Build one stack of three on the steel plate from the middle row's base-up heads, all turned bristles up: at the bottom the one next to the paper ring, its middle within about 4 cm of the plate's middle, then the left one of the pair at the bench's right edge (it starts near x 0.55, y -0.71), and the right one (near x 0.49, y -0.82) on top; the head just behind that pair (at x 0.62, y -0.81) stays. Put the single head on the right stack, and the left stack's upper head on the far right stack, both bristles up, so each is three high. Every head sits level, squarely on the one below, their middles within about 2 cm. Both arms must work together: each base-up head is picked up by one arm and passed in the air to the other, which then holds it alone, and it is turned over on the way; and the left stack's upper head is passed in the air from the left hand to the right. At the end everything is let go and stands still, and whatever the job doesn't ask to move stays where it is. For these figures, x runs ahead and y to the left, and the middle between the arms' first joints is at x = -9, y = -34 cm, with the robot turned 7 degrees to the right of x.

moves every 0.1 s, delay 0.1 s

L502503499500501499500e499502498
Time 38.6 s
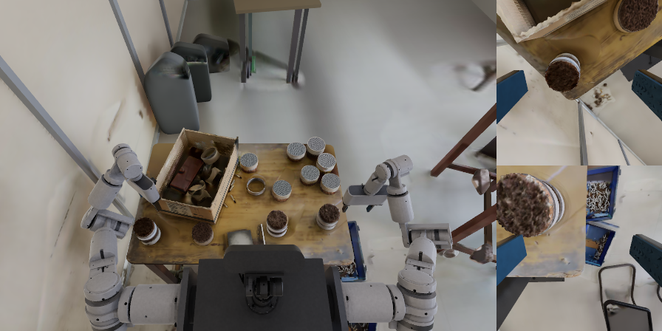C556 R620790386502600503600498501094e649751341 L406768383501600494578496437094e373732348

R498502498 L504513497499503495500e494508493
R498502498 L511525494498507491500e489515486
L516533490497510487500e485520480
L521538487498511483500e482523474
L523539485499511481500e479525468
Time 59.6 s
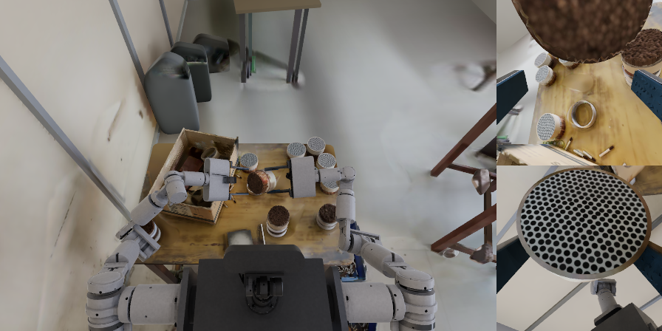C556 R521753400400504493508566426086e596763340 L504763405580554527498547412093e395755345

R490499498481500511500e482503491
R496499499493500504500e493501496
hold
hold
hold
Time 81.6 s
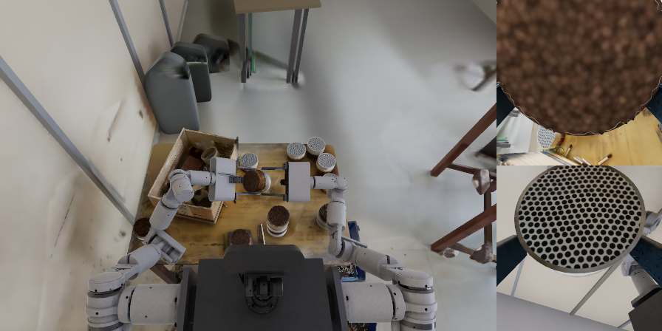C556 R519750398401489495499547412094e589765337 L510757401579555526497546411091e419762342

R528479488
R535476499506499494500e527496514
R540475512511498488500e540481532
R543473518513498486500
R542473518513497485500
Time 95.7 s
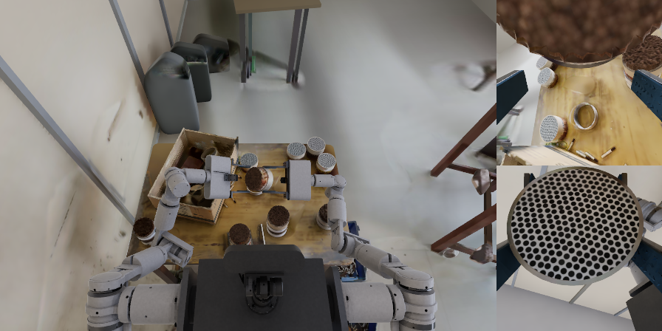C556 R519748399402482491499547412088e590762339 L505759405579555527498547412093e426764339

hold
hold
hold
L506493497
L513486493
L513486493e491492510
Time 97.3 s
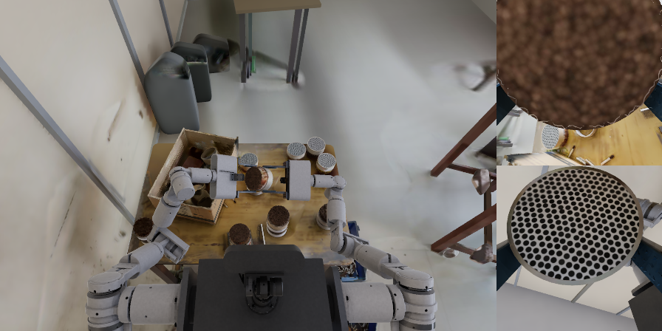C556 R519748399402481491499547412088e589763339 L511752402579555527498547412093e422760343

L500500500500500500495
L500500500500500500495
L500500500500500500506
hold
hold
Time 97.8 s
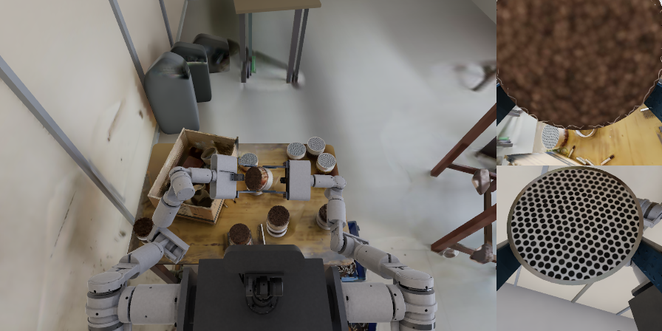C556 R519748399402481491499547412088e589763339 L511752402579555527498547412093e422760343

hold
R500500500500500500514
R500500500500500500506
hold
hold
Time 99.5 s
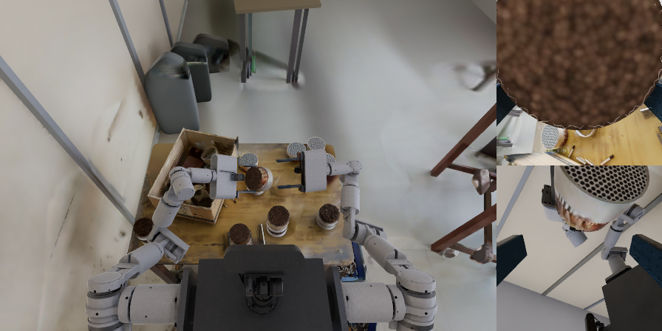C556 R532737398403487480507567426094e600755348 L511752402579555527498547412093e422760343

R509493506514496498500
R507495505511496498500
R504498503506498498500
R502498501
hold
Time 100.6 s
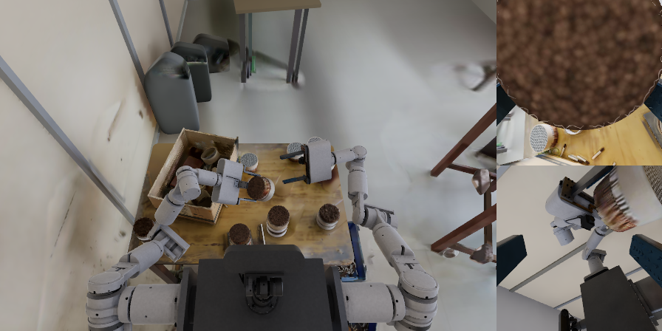C556 R537734401404497471514583446094e607742358 L513764391571570513476541412093e423756346

L452571437493531545500e512471520
L442549456495526539500e510474516
L456525477497516525500e506483510
L481507493499505510500e503493504
L497500499
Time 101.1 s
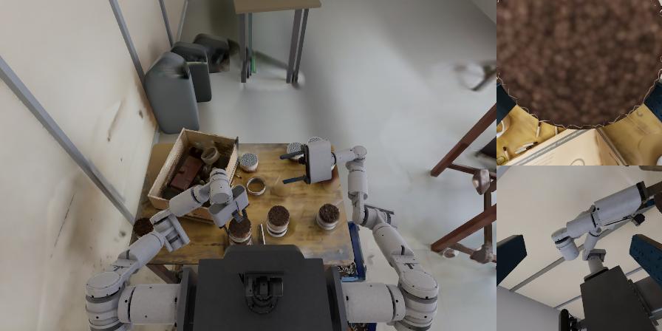C556 R537734401404497471514583446094e607742358 L492791367515598485427500432093e427745354

hold
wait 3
L500503500
L500505500
L500505500
L500504500
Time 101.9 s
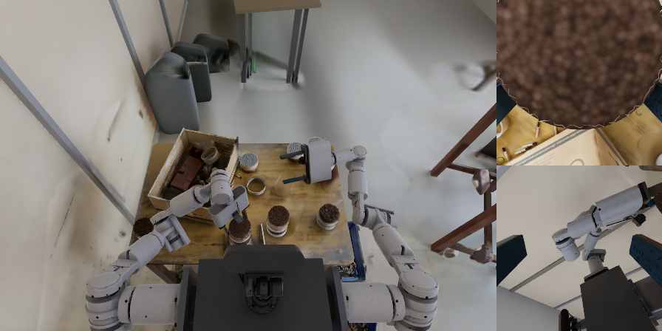C556 R537734401404497471514583446094e607742358 L493792367514598485426500432093e428745354

L499504500
L500504500
L500503500
L500503500
L500503500
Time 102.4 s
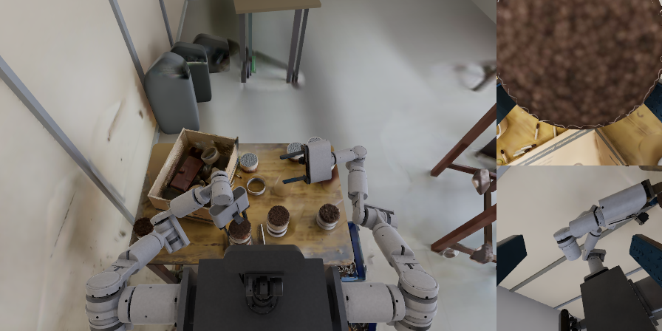C556 R537734401404497471514583446094e607742358 L493793367514598484426500432093e427746353

L500502500
L500502500
L500503500
L500503500
L500502500
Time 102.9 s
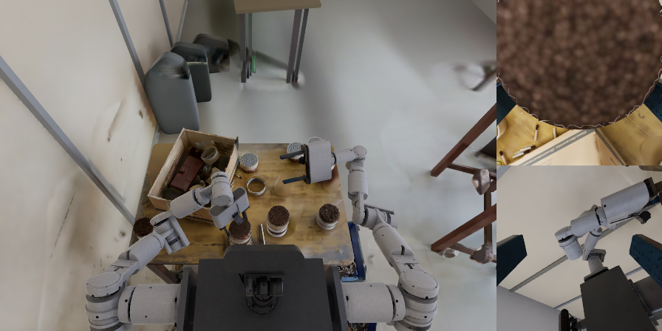C556 R537734401404497471514583446094e607742358 L493795367514598484426500432093e427747353

L500502500e503505497
L500503500e503505496
L500503500
L500503500
hold
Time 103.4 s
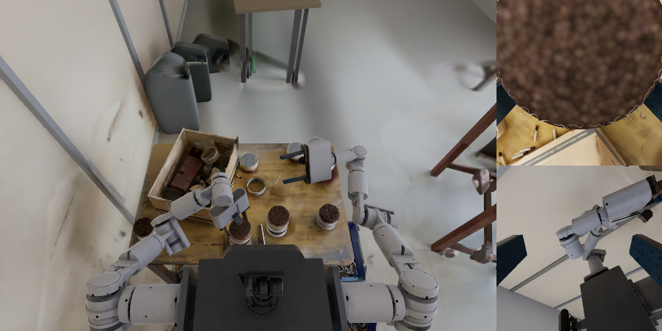C556 R537734401404497471514583446094e607742358 L493796367514598485426500432093e428748352

hold
hold
hold
L500500500500501500514
hold
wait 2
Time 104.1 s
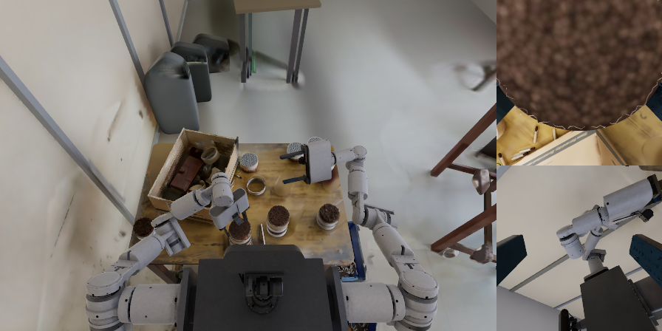C556 R537734401404497471514583446094e607742358 L493796367514598485426500433094e428748352

hold
L496502504
L492504508
L493503508
L494496507
L493490508
L493478508
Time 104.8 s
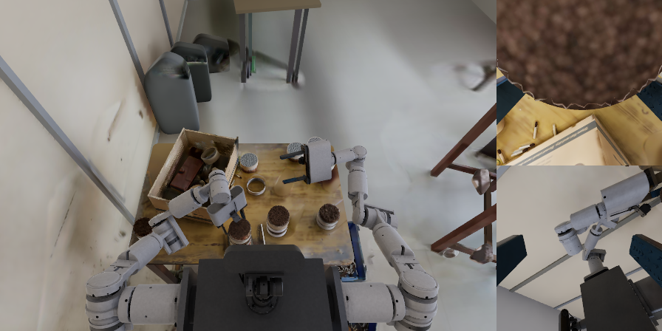C556 R537734401404497471514583446094e607742358 L490796370514598485426500433094e425747353

L494467507
L480467504499492497500
L466472501498484493500
L459476500498483492500
L459476499498483492500e453504495
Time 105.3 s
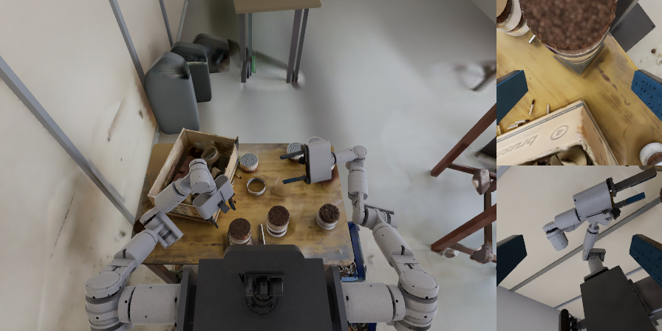C556 R537734401404497471514583446094e607742358 L479781373523596486437503422094e417744355

L467481499498486494500e459499497
L475485500498490496500
L488492500499495498500
L496498500
hold
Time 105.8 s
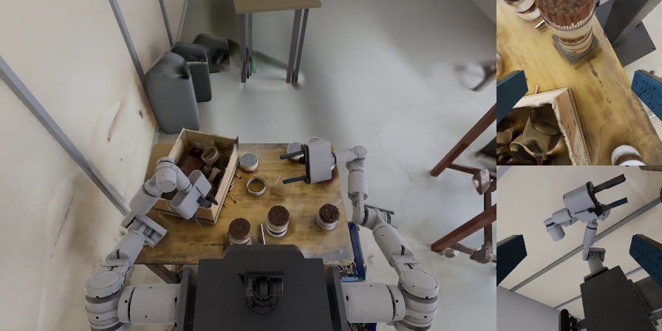C556 R537734401404497471514583446094e607742358 L466774372533594488453505412094e401746352

hold
hold
L493504499498499498500e491504495
L474512497493495492500e467514482
L450518496489490486500e441521465
L433516495489487484500e427519451
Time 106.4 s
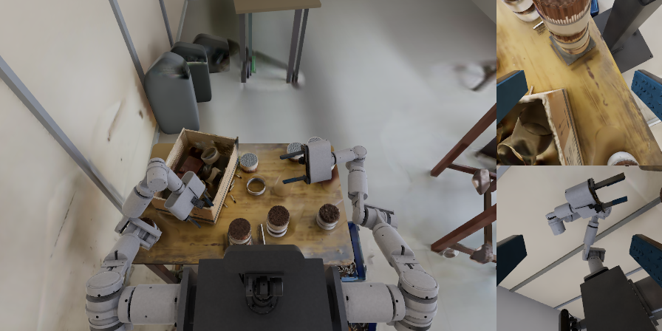C556 R537734401404497471514583446094e607742358 L458776371542589484458504409094e392749347

L428509496493485485500e428510446
L437501498498486488500e441501450
L458497500501491493500e463497466
L483498500501497497500e486498487
L497500500
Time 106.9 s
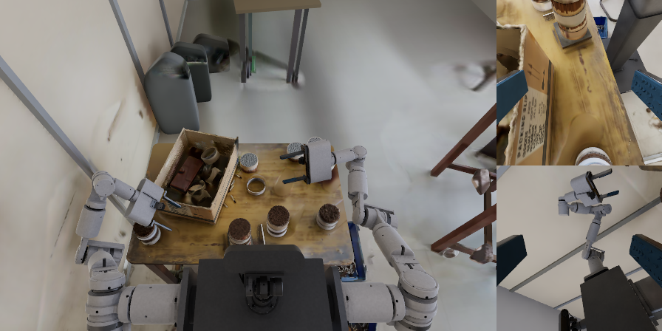C556 R537734401404497471514583446094e607742358 L430779370563577489478504403094e364753324

hold
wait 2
L488508503499496499500e495502492
L455530510496486498500e482505470
L414552511495476498500e470503448
L385562502496472502500e466498438
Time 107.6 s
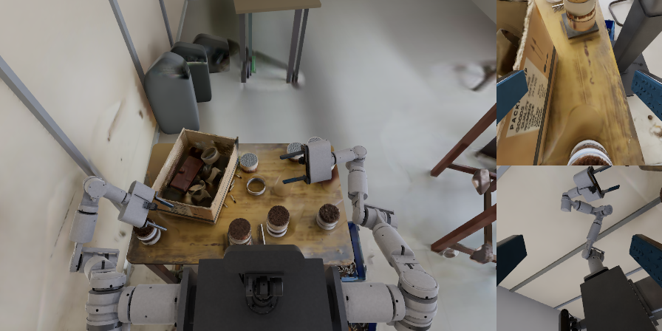C556 R537734401404497471514583446094e607742358 L422784373566575493486503401094e361754319

L382554490497474506500e471491445
L416533487499483506500e482490464
L466512493500493503500e493495486
L494503498
hold
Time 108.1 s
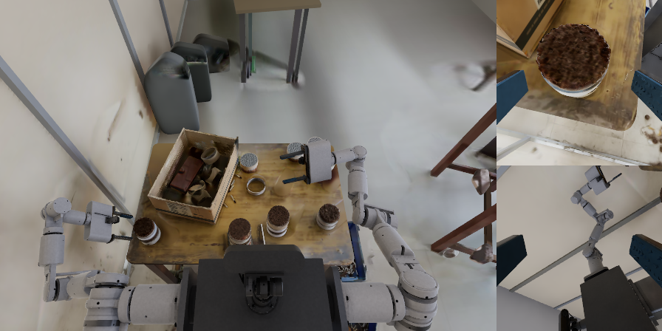C556 R537734401404497471514583446094e607742358 L376806370560579514522500402094e349752296

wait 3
R500501500502500500500e500500500
R499503500507500498500e501500500
R499507499514500496500e503500500
R500510498522500495500e504502499
R501513499527499493500e505502499
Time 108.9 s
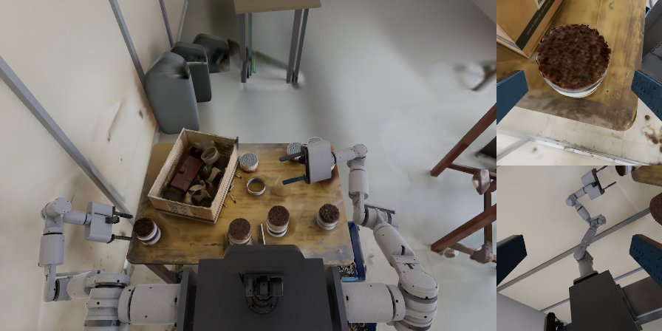C556 R536736400404505471517590459094e607742357 L376806370560579514522500402094e349752296

R502515499532498491500e506501499
R503516499536496491500e507502499
R503516499539493490500e508501499
R503516499541491489500e508501499
R504515500541489489500e508502498
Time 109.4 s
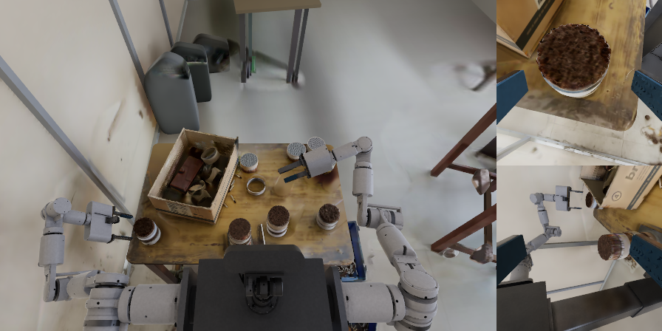C556 R537744399410537478532592524094e611743357 L376806370560579514522500402094e349752296

R505514500541487489500e509502498
R505512499540486488500e509502498
R505511498537485488500e508502498
R504509498534484489500e508501498
R503507498531484490500e507501498
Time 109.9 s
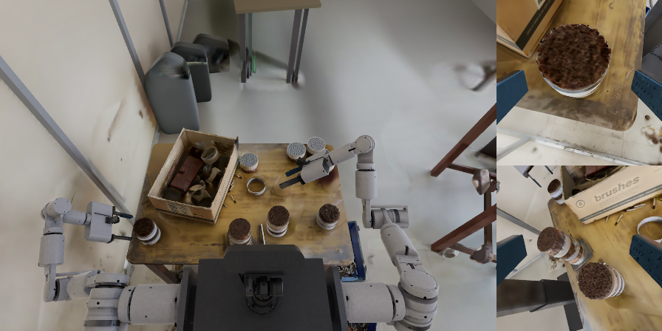C556 R540751399424565495530542586094e615744356 L376806370560579514522500402094e349752296

R503506498526486491500e506501498
R503504498521488493500e506501499
R502503499515491495500e504501499
R501502500509495496500e502500500
R500501500503498498500e501500500
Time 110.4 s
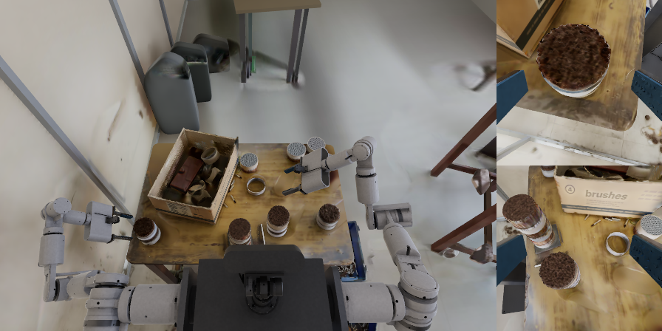C556 R541753398433574507512502599094e618745355 L376806370560579514522500402094e349752296

hold
hold
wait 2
L500506500
L501512501
L501513500
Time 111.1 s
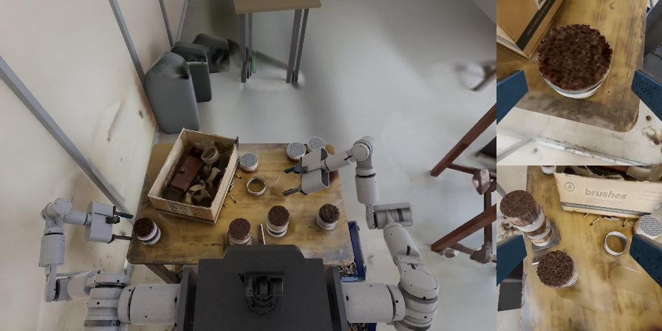C556 R541753398434574507511500599094e618744356 L376807371560579514522501402094e349752296

L501512500
L501512500
L501511500
L501509500
L501508500
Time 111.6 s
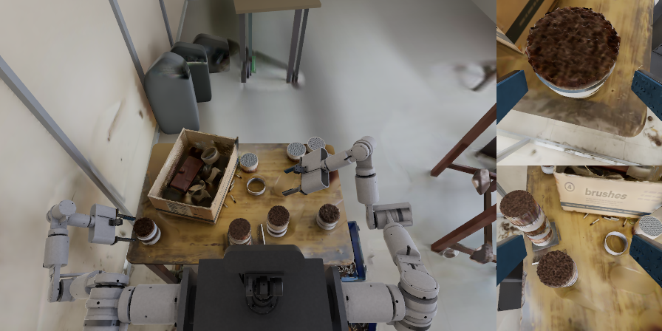C556 R541753398434574507511500599094e618744356 L377813371560579514522501402094e351754296

L500507500
L502505500
L505503501
L505503501
L504502501
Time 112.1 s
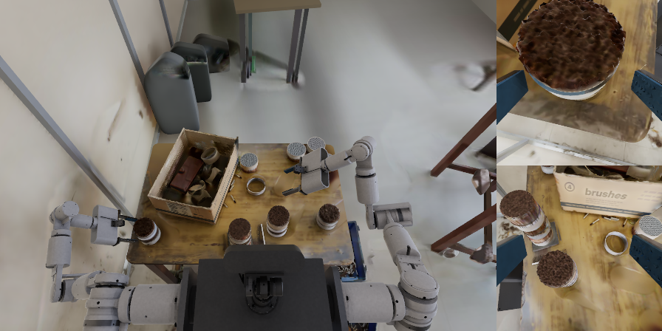C556 R541753398434574507511500599094e618744356 L378816371560579514522500403094e352756296

L504502501
L504502501
L504502500
L503502500
L502501501
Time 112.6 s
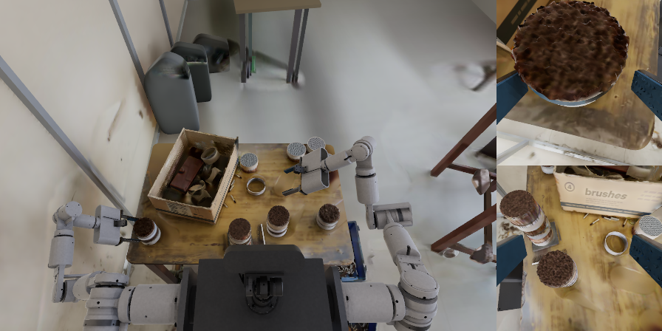C556 R541753398434574507511500599094e618744356 L380817371560579514522501402094e353757296

L502501501
L502501500
L502501500
L502501500
L502501500
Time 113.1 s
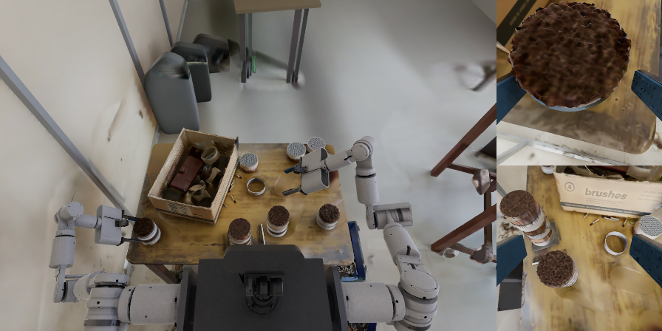C556 R541753398434574507511500599094e618744356 L381818372560579514522500402094e353757296

L502501501
L502501501
L502501501
L502502500
L503502500
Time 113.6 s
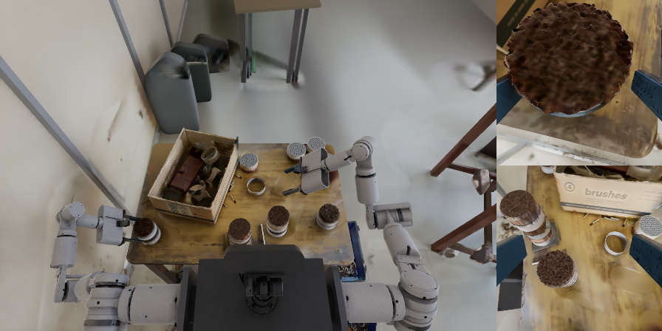C556 R541753398434574507511500599094e618744356 L382818372560579514522500403094e354758296

L502501500
hold
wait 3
L500500500500500499495
L500500500500500499495
L500500500500500500492
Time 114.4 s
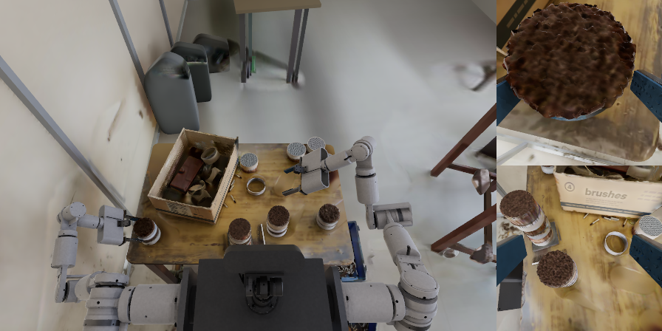C556 R541753398434574507511500599094e618744356 L383819372560578514522501402091e354758296

L500500500500500500492
L500500500500500500492
L500500500500501500492
L500500500500500500495
L500500500500500500495
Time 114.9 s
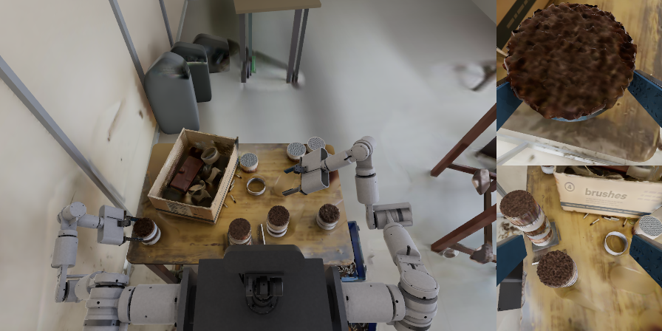C556 R541753398434574507511500599094e618744356 L383819372560578514522501402087e354758296

L500500500500500500506
hold
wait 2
L500498500
L500496500
L500492500
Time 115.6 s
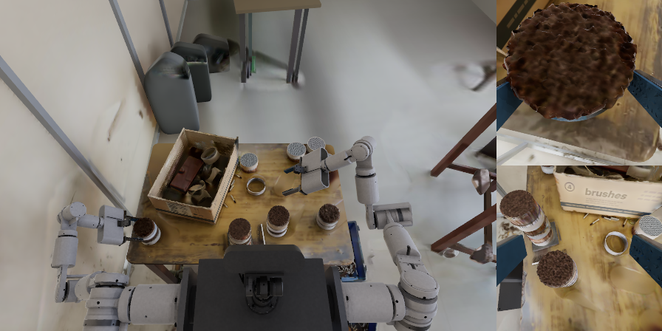C556 R541753398434574507511500599094e618744356 L383819372560579514522501402087e354758296

L500488500
L500481500
L500475500
L514465503500509500500
L529458505500517500500
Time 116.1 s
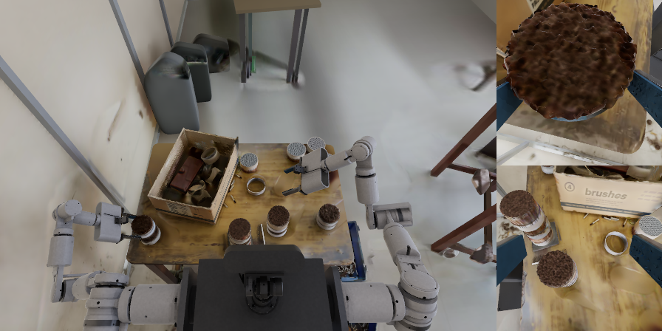C556 R541753398434574507511500599094e618744356 L383811372561578514522500403087e352756296

L534455507501518500500
L534456507501518500500
L534455507500519500500
L534455507500519500500
L533455507501519500500
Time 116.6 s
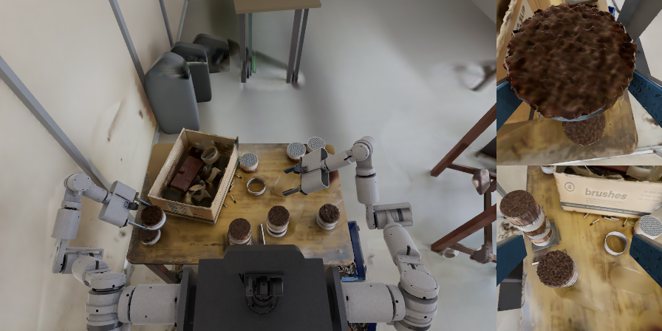C556 R541753398434574507511500599094e618744356 L402786375561579491486500401087e353744318

L534455507501519500500
L535455507501519500500
L534455507501519500500
L528463506500515500500
L522471504500512499500
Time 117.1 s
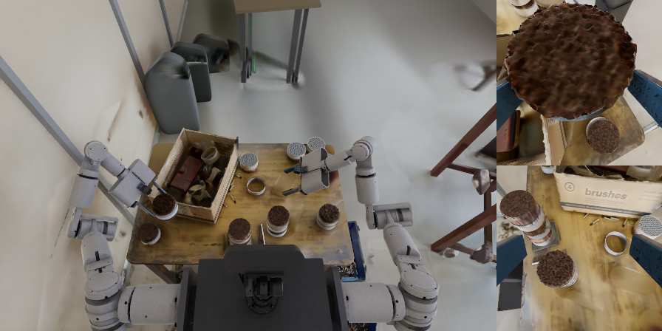C556 R541753398434574507511500599094e618744356 L419763378554579472453500412087e364731341

L511485502500506499500
L503495501
hold
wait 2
L507502504500499501500e505501503
L528506513499496501500e516503510
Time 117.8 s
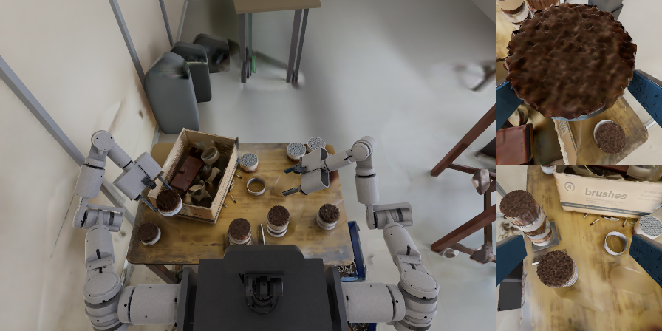C556 R541753398434574507511500599094e618744356 L424758379553579467446501416087e369726347

L555511524498492501500e531505517
L579514531498488502500e546506522
L598513533498486503500e558505524
L611510530499486502500e567501522
L618504524501486501500e572498518
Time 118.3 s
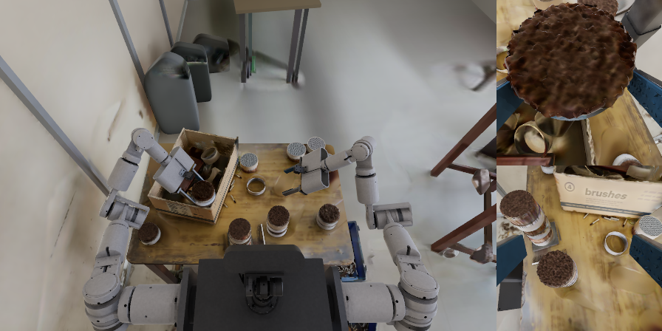C556 R541753398434574507511500599094e618744356 L461764393555580475466494406087e391728357

L618497516503487500500e572495512
L611491507503490498500e568492506
L596487500504492497500e558490501
L574487496504494497500e544492498
L544491496502497498500e527494498
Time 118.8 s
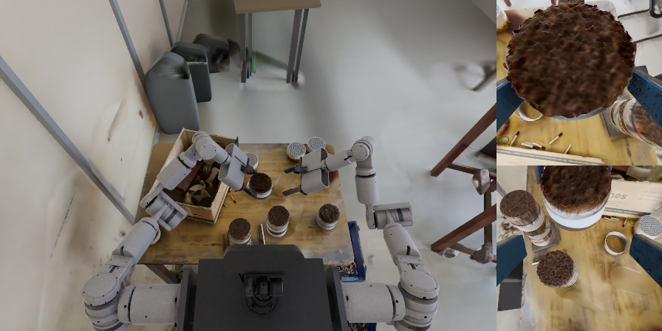C556 R541753398434574507511500599094e618744356 L517761399560579491486498401087e424725362

L517496499e511497499
L503499500
hold
hold
hold
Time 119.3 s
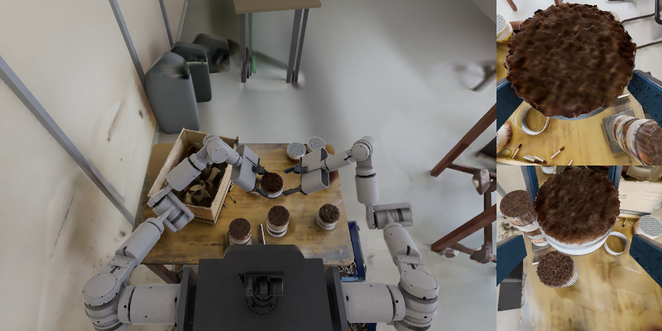C556 R541753398434574507511500599094e618744356 L524760399561579493488500401087e430723362

L507493501
L515487501
L516486500
L514487500
L510491500
L507493500e501488502
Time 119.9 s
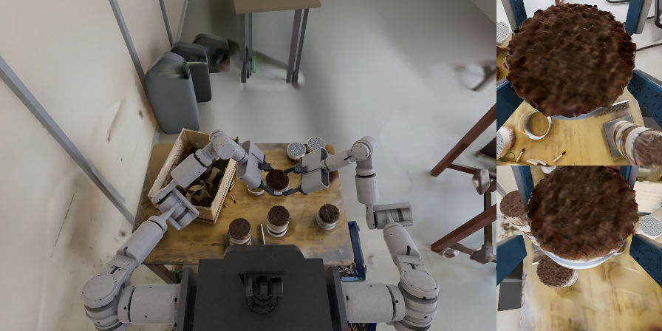C556 R541753398434574507511500599094e618744356 L530755399561579493489500401087e435717362

L504497500e498491502
L501498500
hold
hold
R500499500500500500495
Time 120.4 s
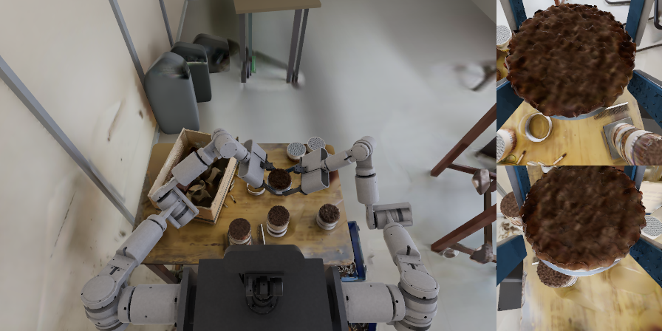C556 R541753398434574507511500599094e618744356 L532753399561579493488500401087e436714362

R500499500500500500495
R500500500500500500492
R500500500500500500492
R500500500500500500492
R500500500500500500495
